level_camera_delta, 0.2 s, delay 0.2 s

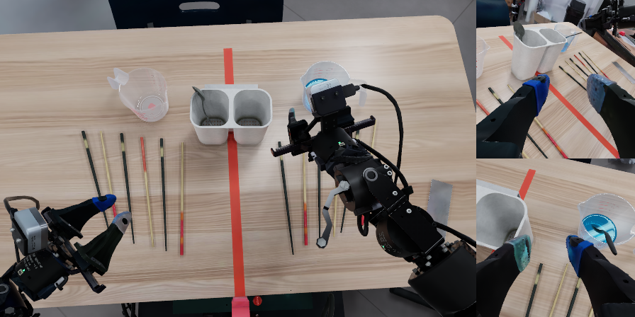R 115 586 259, -26 56 78, 95 -2 32, 32. L -168 541 84, 72 9 69, 67 -34 -66, 35. Camera 754, 1 96 28, 100 -1 0

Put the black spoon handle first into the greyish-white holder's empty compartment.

R546510496492515498501 L500500500500500500501
